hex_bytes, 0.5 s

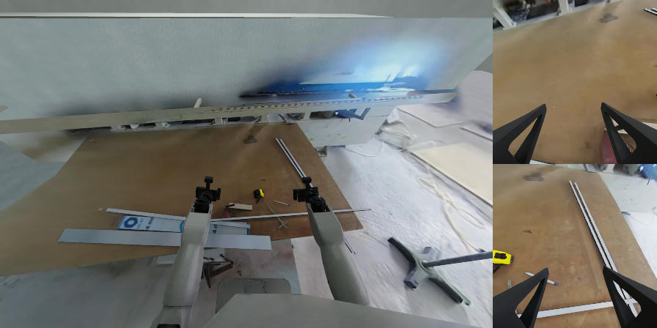R 341 738 430, 6 64 77, 99 -12 2, 89. L -216 734 433, -7 61 79, 99 15 -3, 89. Base. Camera 912, 0 76 65, 100 0 0

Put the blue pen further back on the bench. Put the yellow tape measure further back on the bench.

80080080080080080002C800800800800800800026945800800
